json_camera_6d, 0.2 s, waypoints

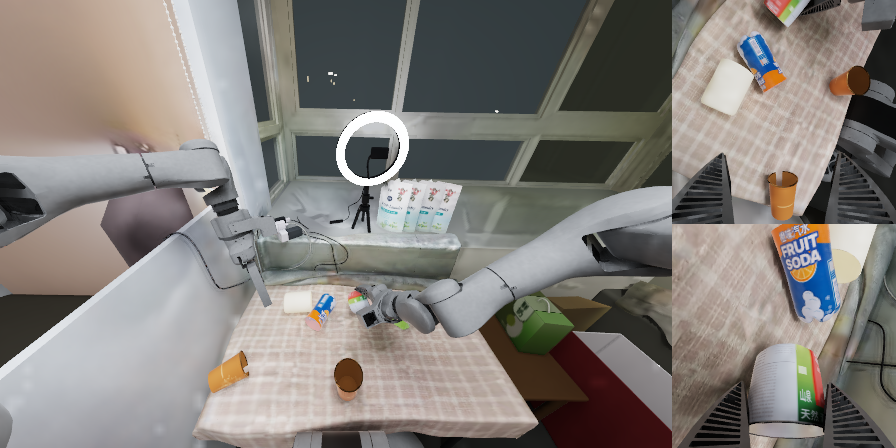R 100 282 712, -28 31 91, -42 -89 17, 86. L -207 191 552, 25 92 30, 47 16 -87, 119. Base. Camera 668, 2 -86 -50
{"right": {"position": [0.100, 0.282, 0.712], "rotation": [-0.866, 0.330, -0.375, -0.415, -0.893, 0.174], "gripper": 0.086}, "left": {"position": [-0.207, 0.191, 0.552], "rotation": [0.847, -0.354, 0.397, 0.472, 0.156, -0.868], "gripper": 0.119}, "base": [0.000, 0.000, 0.000]}

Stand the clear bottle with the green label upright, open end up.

{"right": {"position": [0.099, 0.280, 0.713], "rotation": [-0.807, 0.462, -0.368, -0.534, -0.837, 0.122], "gripper": 0.084}, "left": {"position": [-0.207, 0.191, 0.552], "rotation": [0.846, -0.354, 0.399, 0.473, 0.155, -0.867], "gripper": 0.119}, "base": [0.000, 0.000, 0.000]}
